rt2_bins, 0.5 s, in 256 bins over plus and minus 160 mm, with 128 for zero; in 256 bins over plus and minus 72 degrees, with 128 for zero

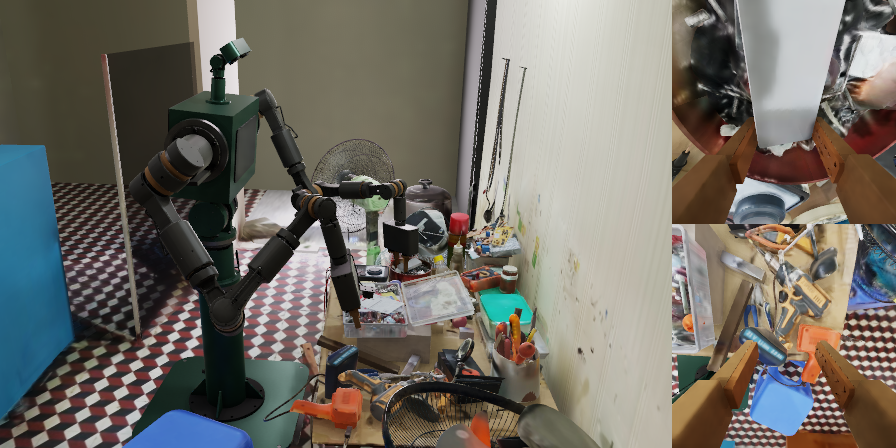R 436 -438 217, 26 3 -97, 12 -99 0, 39. L 540 254 48, 6 -8 -100, 65 -75 10, 35. Camera 525 -1776 939, -10 93 -34, 99 10 0

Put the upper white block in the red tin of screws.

0 128 128 128 128 128 128 115 128 126 129 128 128 128 78
